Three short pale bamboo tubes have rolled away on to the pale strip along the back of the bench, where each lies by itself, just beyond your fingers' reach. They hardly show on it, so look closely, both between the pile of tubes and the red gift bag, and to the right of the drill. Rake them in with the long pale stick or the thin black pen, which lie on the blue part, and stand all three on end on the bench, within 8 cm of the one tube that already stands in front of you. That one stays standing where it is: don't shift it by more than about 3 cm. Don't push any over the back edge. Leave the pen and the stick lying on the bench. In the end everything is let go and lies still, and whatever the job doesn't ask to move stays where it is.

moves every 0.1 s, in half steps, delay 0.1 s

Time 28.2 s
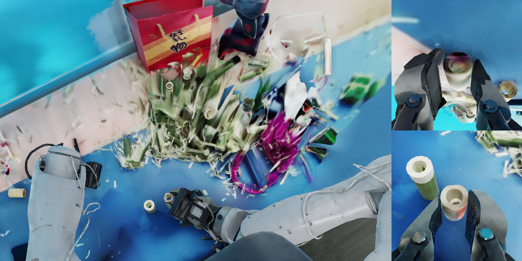C572 R479799302417540539543500591022e600738299 L397811321461590517484512402023e438710246

R500508500 L502480496
R499516498 L503458498
R499526496 L512454496506494491490
R498530494 L523464490511488484490
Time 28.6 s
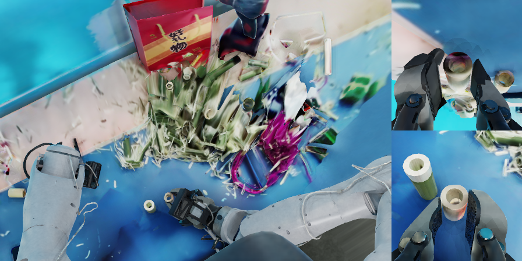C572 R479801302417540540543499590022e599739299 L398807320461591517485512402023e434705245

R499528496 L542476476517478472490
R499522496 L557478469524470462490
R500516497 L568478461529464455490
R500512497 L574474459532462453490e425476409
